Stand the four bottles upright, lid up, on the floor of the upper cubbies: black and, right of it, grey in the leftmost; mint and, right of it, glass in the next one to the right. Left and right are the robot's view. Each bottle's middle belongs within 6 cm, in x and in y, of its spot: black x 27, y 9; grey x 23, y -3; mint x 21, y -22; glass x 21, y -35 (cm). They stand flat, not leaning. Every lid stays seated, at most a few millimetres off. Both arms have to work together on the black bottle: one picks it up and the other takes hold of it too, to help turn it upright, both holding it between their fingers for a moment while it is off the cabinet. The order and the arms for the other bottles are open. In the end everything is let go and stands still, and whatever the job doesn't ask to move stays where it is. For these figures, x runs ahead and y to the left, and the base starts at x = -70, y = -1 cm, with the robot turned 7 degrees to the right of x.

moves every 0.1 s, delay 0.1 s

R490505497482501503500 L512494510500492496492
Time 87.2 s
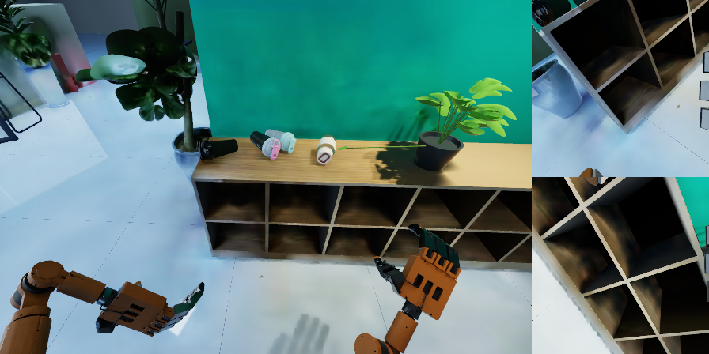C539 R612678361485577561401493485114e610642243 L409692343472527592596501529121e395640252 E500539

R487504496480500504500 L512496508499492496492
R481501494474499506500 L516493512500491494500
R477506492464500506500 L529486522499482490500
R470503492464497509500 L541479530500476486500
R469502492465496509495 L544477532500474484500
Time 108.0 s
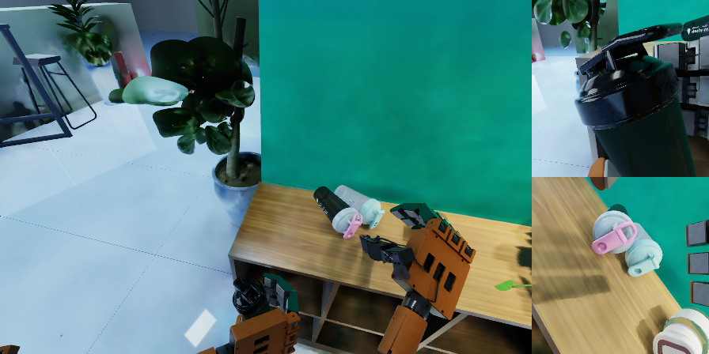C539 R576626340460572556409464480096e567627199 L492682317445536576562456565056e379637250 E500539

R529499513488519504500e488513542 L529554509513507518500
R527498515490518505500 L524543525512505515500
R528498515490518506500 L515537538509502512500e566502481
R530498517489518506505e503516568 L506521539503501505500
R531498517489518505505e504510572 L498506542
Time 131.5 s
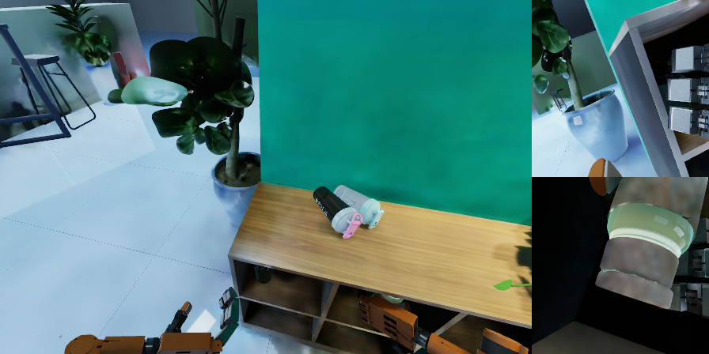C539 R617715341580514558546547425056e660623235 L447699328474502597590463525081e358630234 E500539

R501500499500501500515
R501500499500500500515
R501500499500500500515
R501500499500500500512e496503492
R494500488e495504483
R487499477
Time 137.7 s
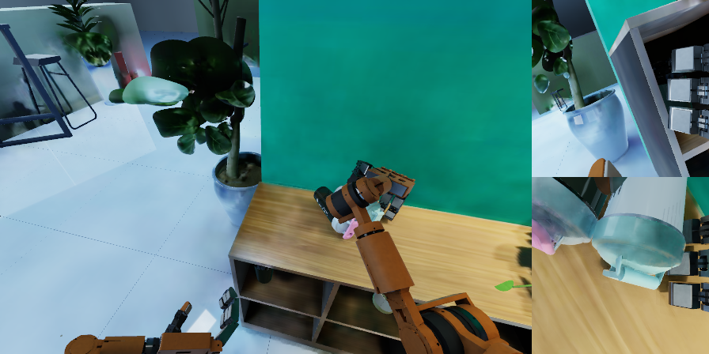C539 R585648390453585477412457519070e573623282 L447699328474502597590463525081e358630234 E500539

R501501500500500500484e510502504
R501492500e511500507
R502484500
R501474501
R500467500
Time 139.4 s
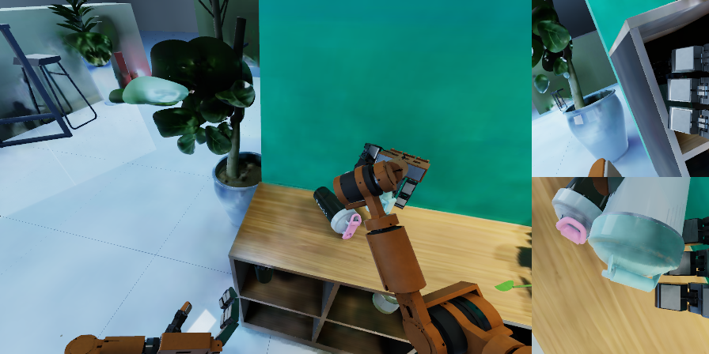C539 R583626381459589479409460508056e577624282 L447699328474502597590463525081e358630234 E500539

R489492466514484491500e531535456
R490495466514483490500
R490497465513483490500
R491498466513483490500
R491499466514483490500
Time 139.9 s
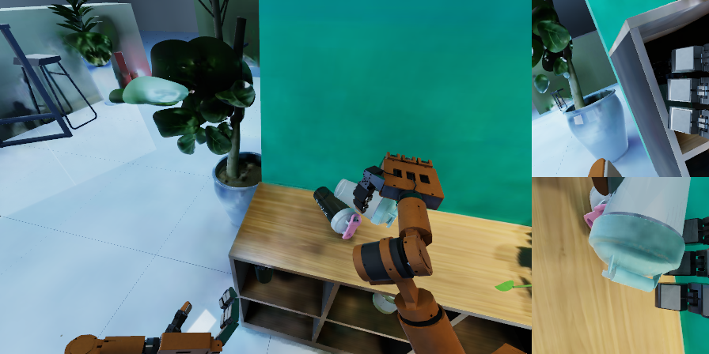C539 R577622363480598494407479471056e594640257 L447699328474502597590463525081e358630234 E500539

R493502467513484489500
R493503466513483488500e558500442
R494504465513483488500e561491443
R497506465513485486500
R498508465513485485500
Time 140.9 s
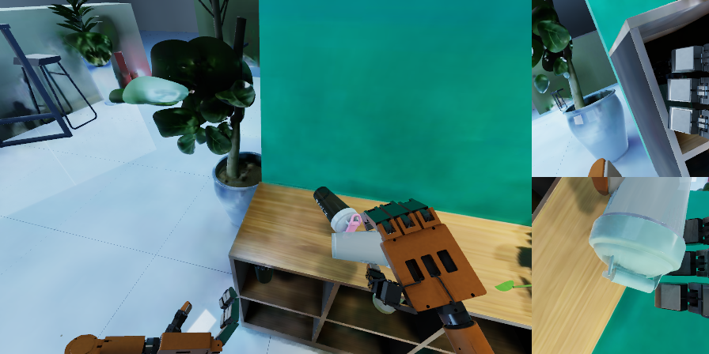C539 R570627329512592538441538428056e655625219 L447699328474502597590463525081e358630234 E500539

R505525465510490480500
R507530467510491479500
R508533468509492479500e510482484
R509536469508493478500e504487480
R510538471508494477500
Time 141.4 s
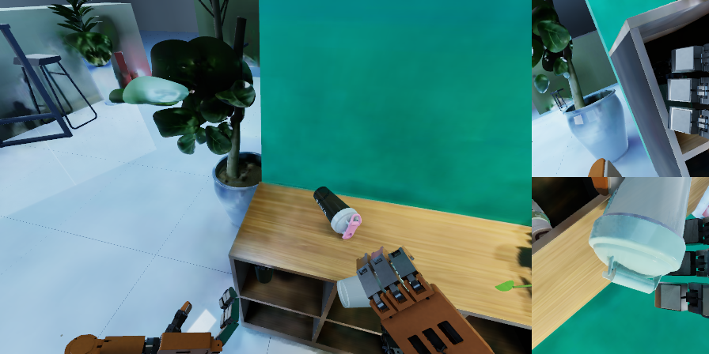C539 R574644309538571559478569431056e667610214 L447699328474502597590463525081e358630234 E500539

R511541474507495477500
R511543477506495478500
R511545480505494477500e496499488
R511546483505494477500e494501486
R511546488504493478500
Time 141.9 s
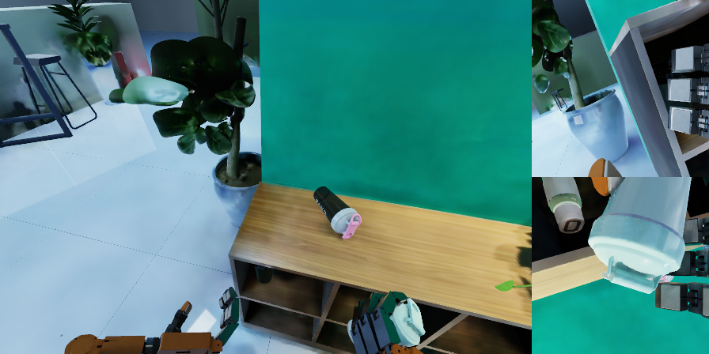C539 R580667296556543571517578440056e668608209 L447699328474502597590463525081e358630234 E500539

R510546491502491478500
R509546498502490478500
R508546504501489478500e497507507
R509546514499488479500e498509513
R510544523499487479500
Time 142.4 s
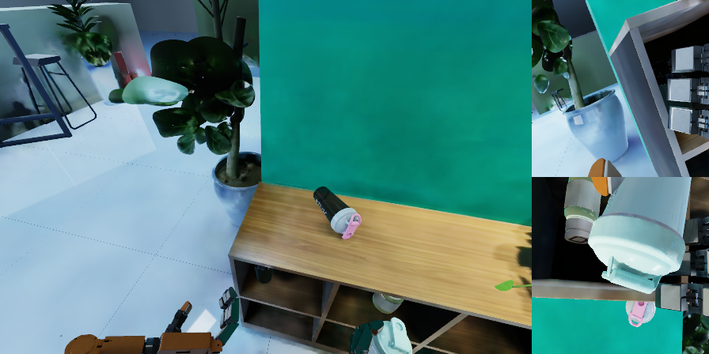C539 R585693294554519582557564448056e667610212 L447699328474502597590463525081e358630234 E500539

R510529537500491486500
R511515549501494492500
R510505548501497497500e493512517
R510500546e489514509
R507500534
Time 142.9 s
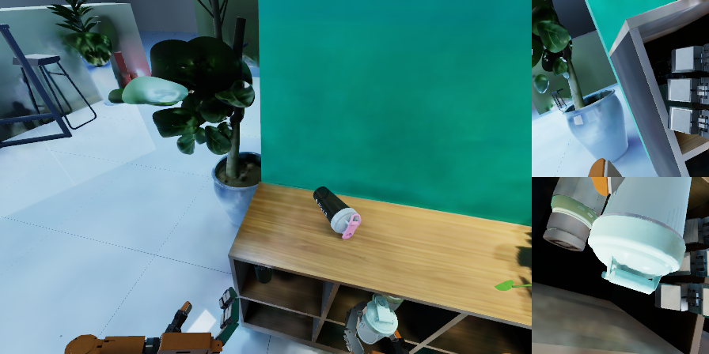C539 R591704316547511588573551454056e666615226 L447699328474502597590463525081e358630234 E500539

R504500526
R504502522
R504503519e490510504
R502508513e487512500
R501512508
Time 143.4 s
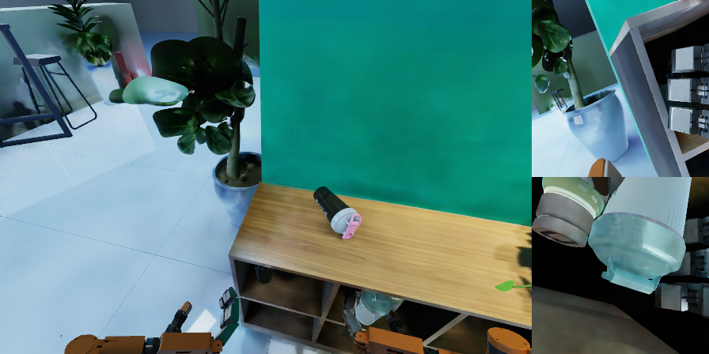C539 R594705327547511588573552455056e663619231 L447699328474502597590463525081e358630234 E500539

R501509503
R499502501
hold
hold
hold
R500500500500500500514
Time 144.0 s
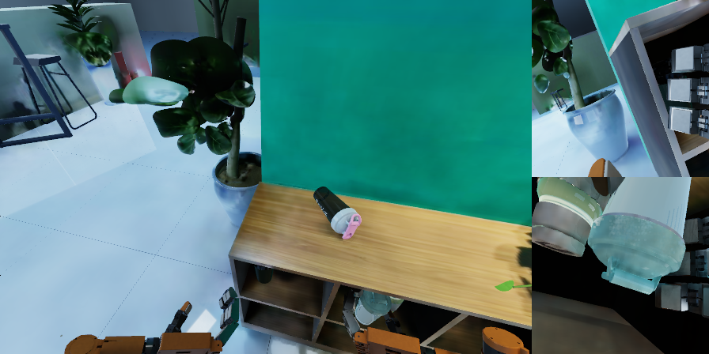C539 R594709329546510588573551455056e660622231 L447699328474502597590463525081e358630234 E500539

R501500500500500500514
R502500500500500500515
R502500499500500500512
R498499486
R495498475
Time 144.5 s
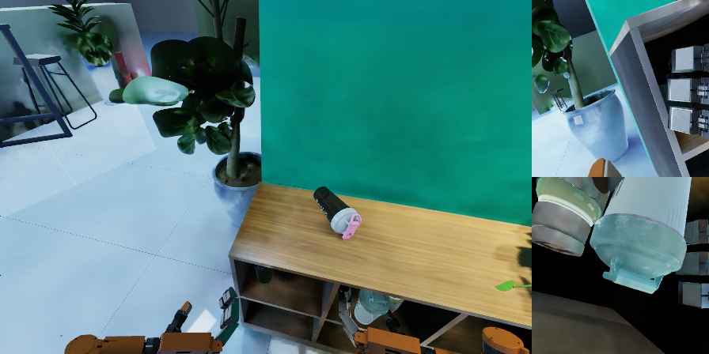C539 R594709329546511588573552455083e660622231 L447699328474502597590463525081e358630234 E500539

R492498461e502494471
R490498452e501492465
R490490452500503505500
R490484449500505510500
R493475463500507517500
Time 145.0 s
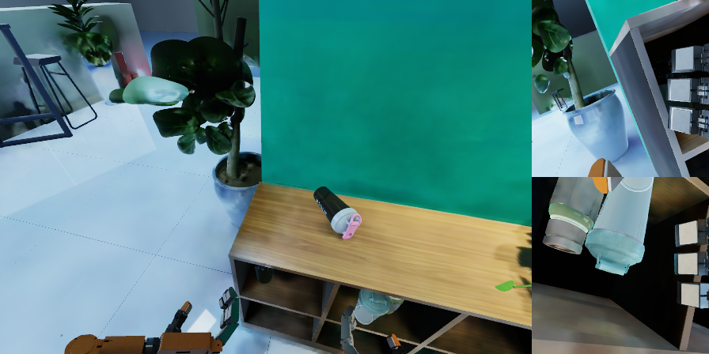C539 R589705307548512587569556455081e660618215 L447699328474502597590463525081e358630234 E500539

R493468474500508522500
R494465483500508523500
R496465490500509523500
R496465494500509523500
R497464497500509524500
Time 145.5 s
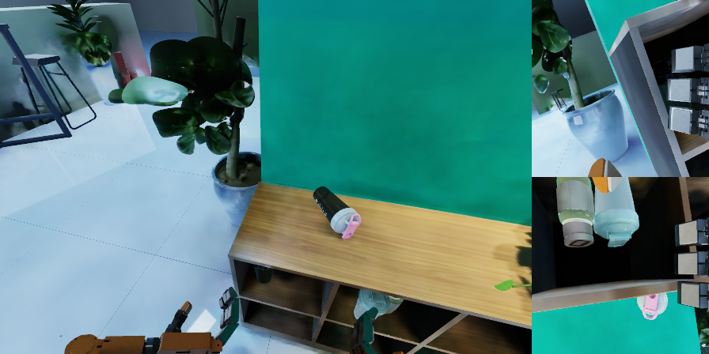C539 R586687296552531580535577447081e656616202 L447699328474502597590463525081e358630234 E500539

R497464502500509523500
R496463506500509523500
R495463512499509522500e482506486
R495463517499509522500e480507486
R494464524498511522500
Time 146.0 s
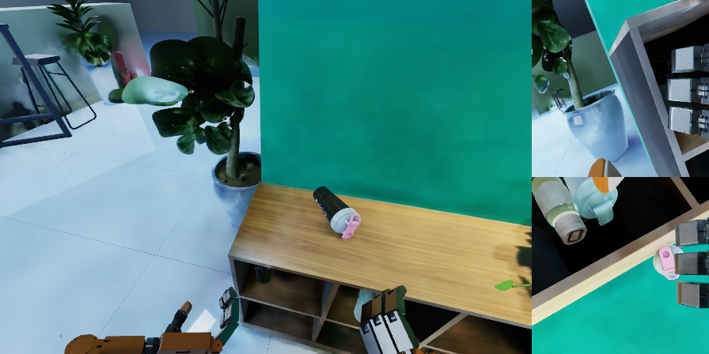C539 R583668300546553571491583444081e649618195 L447699328474502597590463525081e358630234 E500539

R493466529496512521500
R492468535495513520506
R490470539495514520506
R489474542494515518500
R488476544493516517500
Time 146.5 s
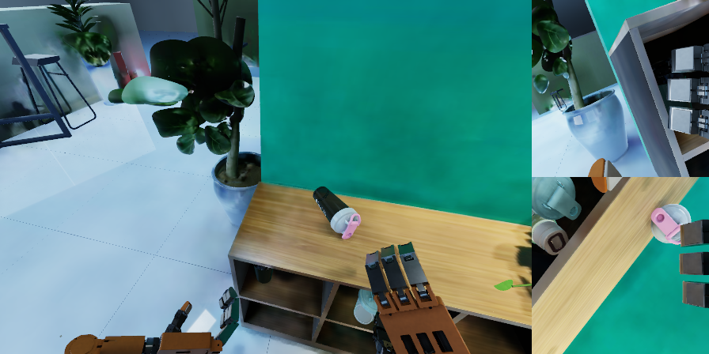C539 R578650317537574556449567446087e632625193 L447699328474502597590463525081e358630234 E500539

R487479545492517517505e425524505
R486482545492517517505e413520510
R487483545492518516500
R486484545492517516500
R485484546492517516500
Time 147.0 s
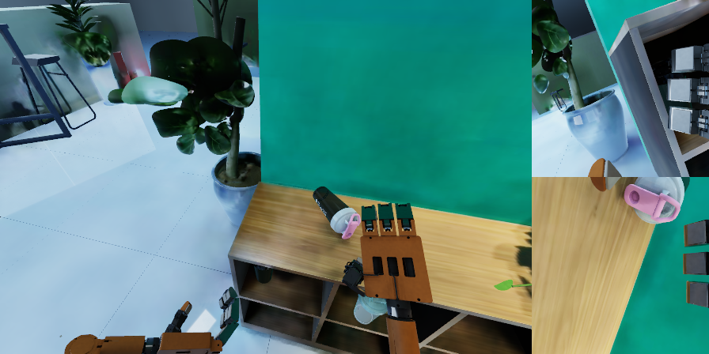C539 R572640341528590534418541460091e593635200 L447699328474502597590463525081e358630234 E500539

R484485545492518515500
R483486545492518516506
R484487544492518516506
R484487545492518516500
R483488546492518517500e504497609
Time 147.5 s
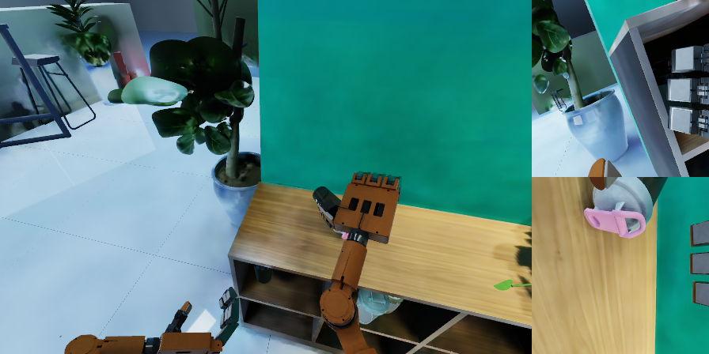C539 R566633362514598514402516485098e559631226 L447699328474502597590463525081e358630234 E500539

R483490545493517516505
R485489544494516514505
R489495534494514511500
R493498526495511508500e503460561
R497499514498506504500
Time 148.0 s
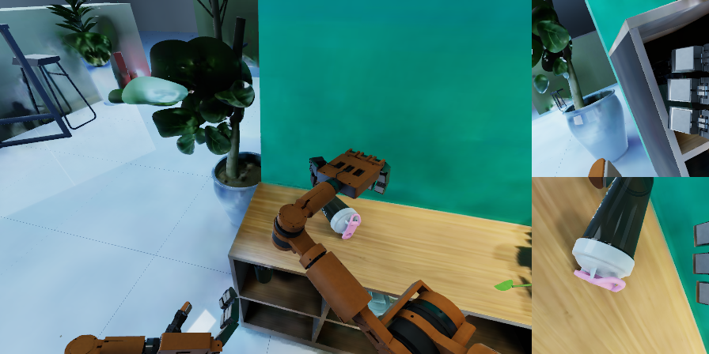C539 R558631385488599498402489516102e560619278 L447699328474502597590463525081e358630234 E500539

R500498505
hold
hold
hold
R500516496
R499531492
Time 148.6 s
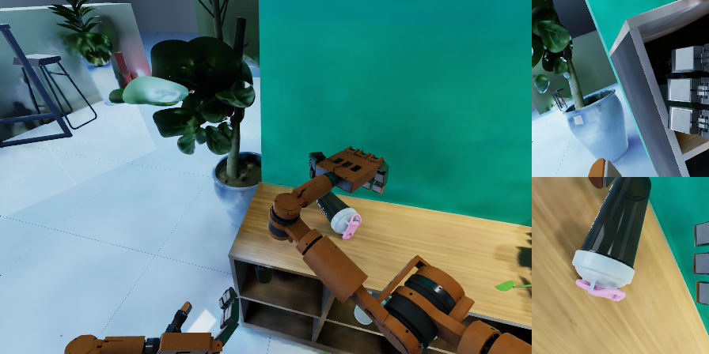C539 R558631388486599498403486520102e560615284 L447699328474502597590463525081e358630234 E500539

R500538492
R501538494
R502534495
R502530496
R503516499500500499471
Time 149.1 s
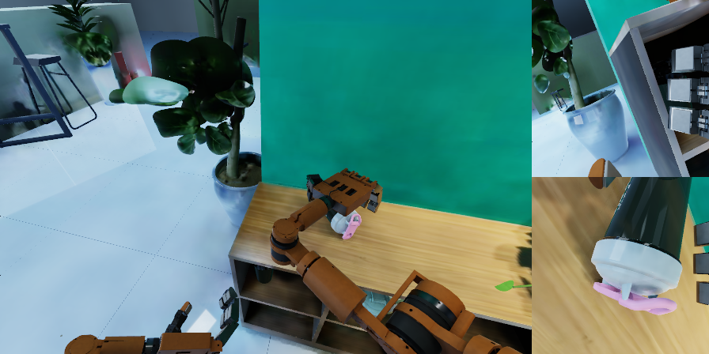C539 R558650384485599498403486520102e561620279 L447699328474502597590463525081e358630234 E500539

R505504500500500499471
R504500501500500499487
R502500501500500500481
R500492499
R500485497500499499500e509503504
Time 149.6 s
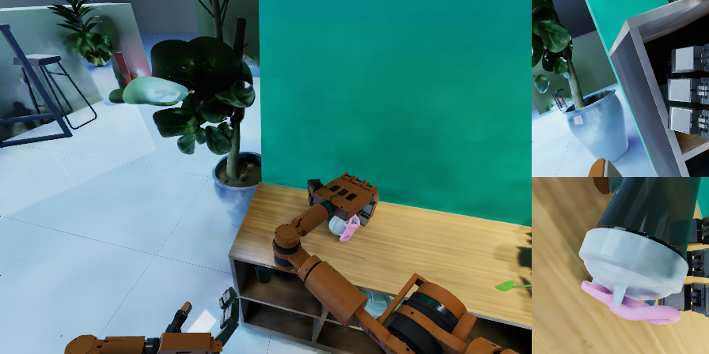C539 R559652384486599497403487520056e563621278 L447699328474502597590463525081e358630234 E500539

R499478492500495498500e516512498
R497476487500491497500
R497479485502490497500
R497485483502490497500
R499493490501494498500
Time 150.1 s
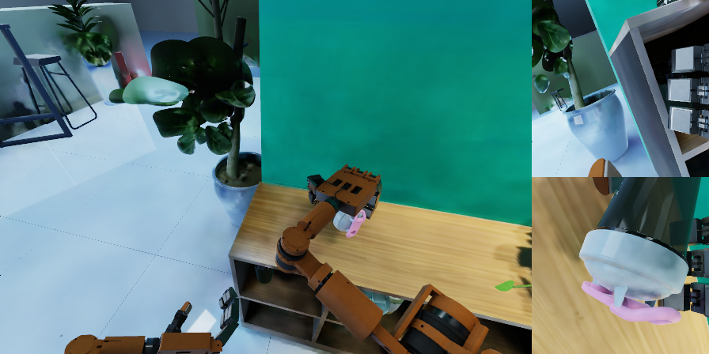C539 R558641378491600497401491508055e569627275 L447699328474502597590463525081e358630234 E500539

R500500498
hold
hold
hold
R496493485500495497500
R492488470500491495500
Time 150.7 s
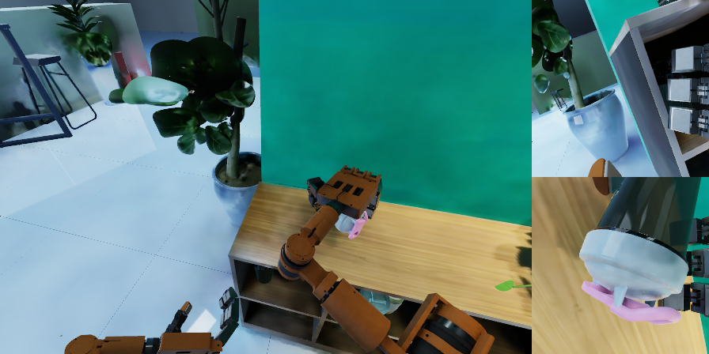C539 R557640375494600497400494503055e573631271 L447699328474502597590463525081e358630234 E500539

R491489462501485493500
R490490460502480491500
R491494460502479489500
R491496462501479489500
R492498464501479489500
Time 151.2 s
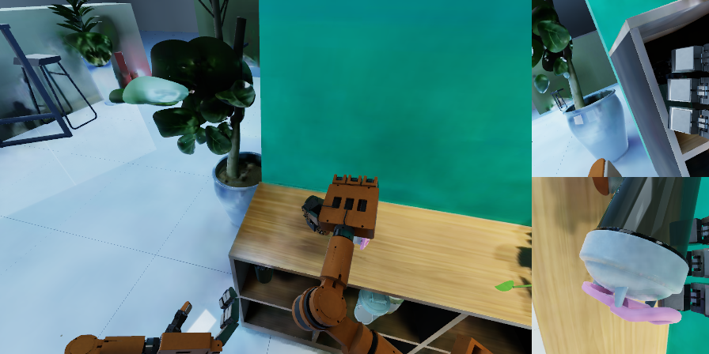C539 R553634358508600500404508475055e585641257 L447699328474502597590463525081e358630234 E500539

R493499464502479489500
R494501465502480489500e542506462
R495503465503479489500e543502459
R495507465503479489500
R497509465503480488500
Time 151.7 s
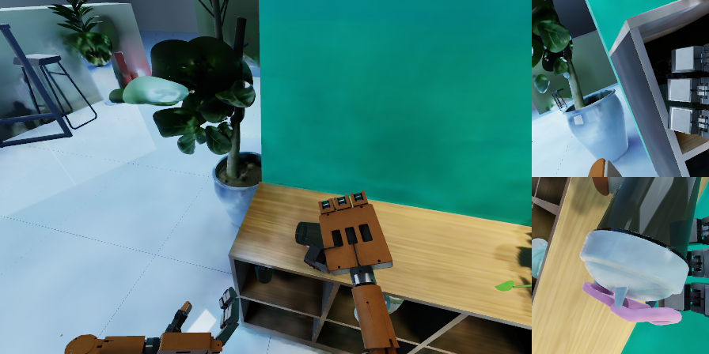C539 R548634337528595512427529438055e611644237 L447699328474502597590463525081e358630234 E500539

R499513466504480487500e552487468
R500516466505480487500e552482466
R502522467505482486500
R502526468506482485500
R502533471507483483500e543476492
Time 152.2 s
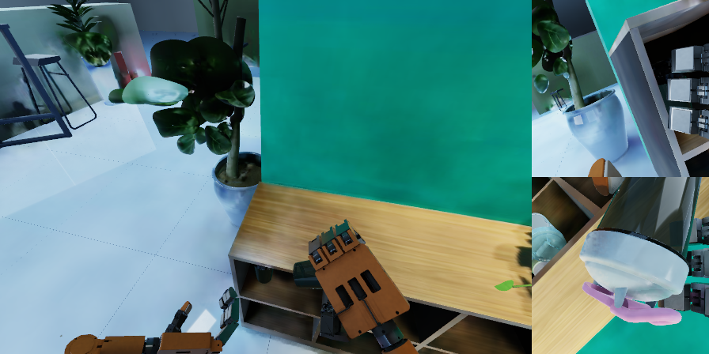C539 R547641320540587530458546422055e636637226 L447699328474502597590463525081e358630234 E500539

R502538474507484482500e531479490
R499544480507486480500
R496547485507488479500
R489548491506491478500e487507489
R485548496505494478500e472514478
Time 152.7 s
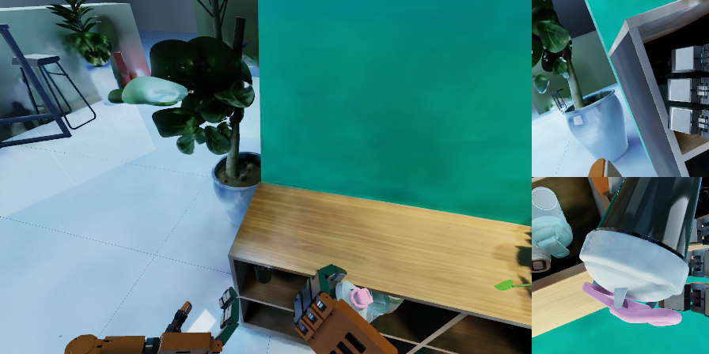C539 R546663307554567552499562421056e651629226 L447698328474502597590463525081e358630234 E500539

R481547501503496477500
R477545505502497477500
R474544510501498477500
R473542514501500477500e434517480
R475541521500501477500e429514486
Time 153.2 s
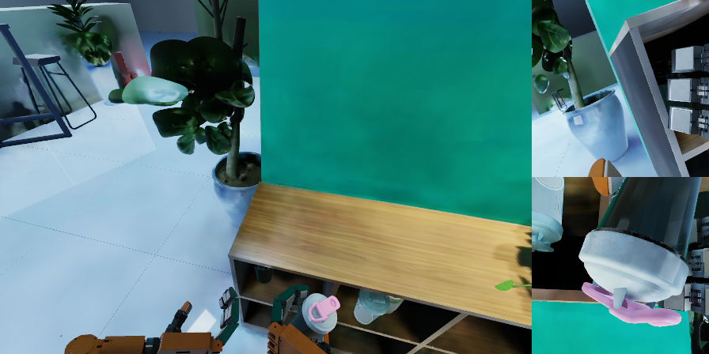C539 R535689311573531560535558427056e628639218 L447698328474502597590463525081e358630234 E500539

R478539528501500477500
R494526536500500485500
R509512542500501493500
R518504542
R520502539
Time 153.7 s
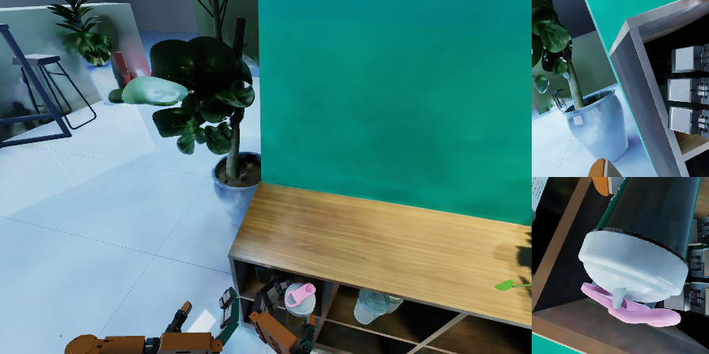C539 R531703327580510560549547427056e606644222 L447698328474502597590463525081e358630234 E500539

R517501531
R513501523
R511502519
R510503517
R508508513
